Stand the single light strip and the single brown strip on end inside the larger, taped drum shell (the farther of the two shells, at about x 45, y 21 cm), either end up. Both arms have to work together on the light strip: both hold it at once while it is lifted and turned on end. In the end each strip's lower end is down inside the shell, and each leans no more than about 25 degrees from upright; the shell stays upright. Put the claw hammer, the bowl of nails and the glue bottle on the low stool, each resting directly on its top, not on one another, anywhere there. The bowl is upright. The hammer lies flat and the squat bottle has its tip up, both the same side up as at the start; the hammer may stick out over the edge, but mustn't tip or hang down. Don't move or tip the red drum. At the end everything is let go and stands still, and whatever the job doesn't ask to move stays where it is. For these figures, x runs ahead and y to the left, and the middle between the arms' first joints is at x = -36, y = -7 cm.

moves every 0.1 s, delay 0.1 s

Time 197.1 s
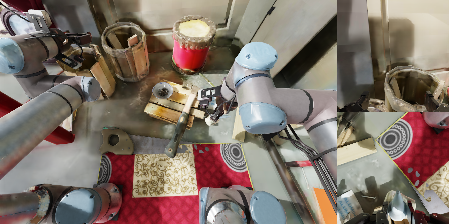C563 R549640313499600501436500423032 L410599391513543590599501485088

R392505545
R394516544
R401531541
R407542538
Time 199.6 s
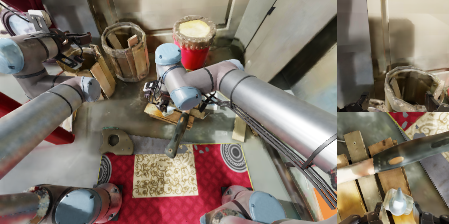C563 R500654334499600501436500423052 L410599391513543590599501485088

R526417496500500500536
R545425493500500500536
R561435491500500500536
R575448489500500500524
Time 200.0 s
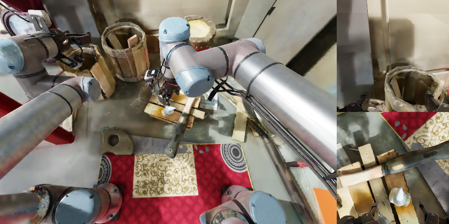C563 R506635333499600501436500424071 L410599391513543590599501485088

R584459488500500500510
R580470488
R574479488
R558487490
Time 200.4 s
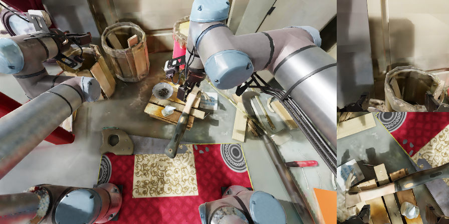C563 R524624331499600501435500424087 L410599391513543590599501485088

R544492492
R528495495
R516498497
R509499498
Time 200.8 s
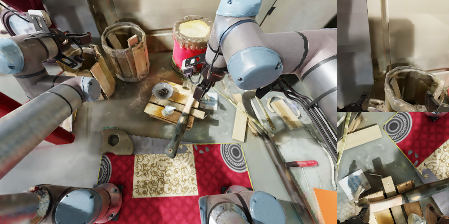C563 R536622329499600501435500424087 L410599391513543590599501485088

R504500499
R502500499
hold
hold
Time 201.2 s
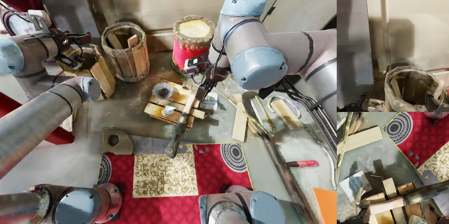C563 R537621328499600501435500424087 L410599391513543590599501485088

hold
hold
hold
hold
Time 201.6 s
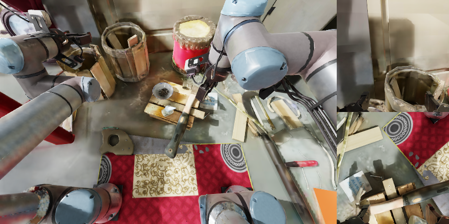C563 R537621328499600501436500424087 L410599391513543590599501485088

hold
hold
hold
hold
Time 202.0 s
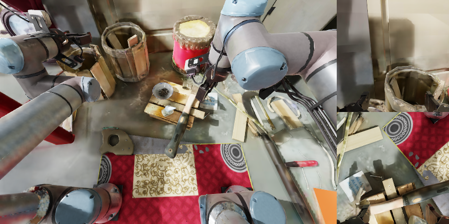C563 R537621328499600501436500424087 L410599391513543590599501485088

hold
hold
hold
hold
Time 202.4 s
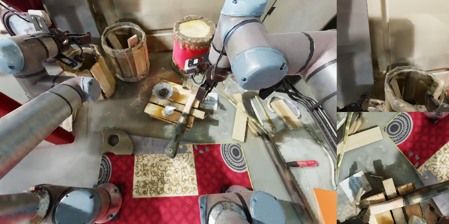C563 R537621328499600501436500424087 L410599391513543590599501485088

done
